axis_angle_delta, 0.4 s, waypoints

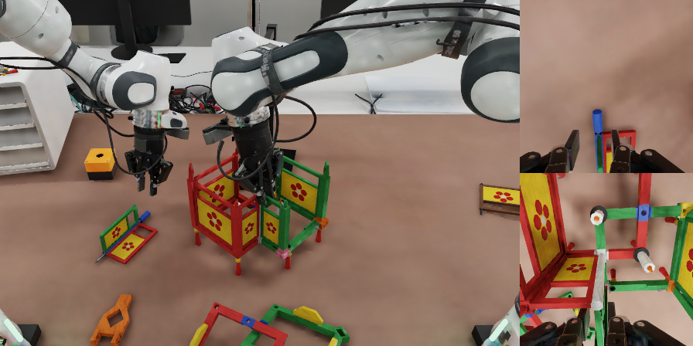R 259 -22 201, -20 -20 -96, 71 -70 0, 19. L 433 285 84, -23 12 -97, -45 -89 0, 34. Camera -502 0 817, 81 -1 -59, 0 -100 1

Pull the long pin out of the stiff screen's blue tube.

right position: 1.0 0.9 5.5; rotation: -0.16 0.39 0.91 0.3; gripper: 1.9
left position: -1.0 0.7 -4.4; gripper: 3.4
